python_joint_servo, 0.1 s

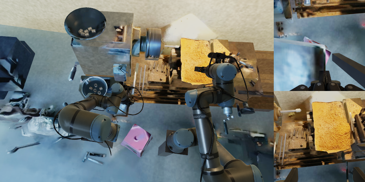R joints -73 -53 -110 -78 83 15, 371 -367 1294, 51 1 -86, 0 -100 -1, 88. L joints -97 -83 -155 -32 78 -7, 236 85 857, 0 -22 -97, -1 -97 22, 4. Camera -218 -43 2305, 37 5 -93, 14 -99 0
right.servo_j([-1.271, -0.932, -1.923, -1.363, 1.450, 0.264])
right.gripper.move(0.088)
left.servo_j([-1.695, -1.446, -2.700, -0.561, 1.360, -0.117])
left.gripper.move(0.004)

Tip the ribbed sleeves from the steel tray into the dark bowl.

left.servo_j([-1.869, -1.803, -2.718, -0.197, 1.413, -0.135])
left.gripper.move(0.000)
